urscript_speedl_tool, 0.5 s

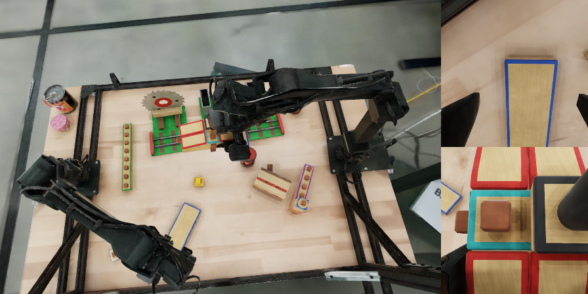R -15 620 278, -55 84 3, -16 -14 98, 63. L -163 803 -5, 4 100 -1, -90 4 43, 79. Camera 890, -2 93 36, 100 2 0

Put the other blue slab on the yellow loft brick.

speedl(in_tool([0.000, 0.000, 0.000, 0.00, 0.00, 0.00]), a=5) # right
rq_move(183) # right
speedl(in_tool([0.000, 0.004, 0.000, -0.03, 0.00, 0.00]), a=5) # left
rq_move(0) # left
